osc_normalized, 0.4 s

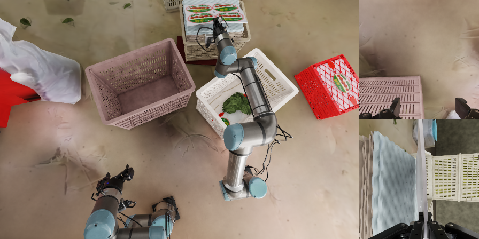R 973 -380 434, 93 -23 -28, 27 -7 96, 6. L 372 361 420, 46 2 -89, -3 100 1, 88. Camera 354 81 1186, 19 -9 -98, -35 -94 2

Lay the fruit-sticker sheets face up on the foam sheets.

[0.024, -0.021, -0.142, 0.026, 0.088, -0.022, 1.00, 0.000, 0.000, 0.000, 0.000, 0.000, 0.000, -1.00]
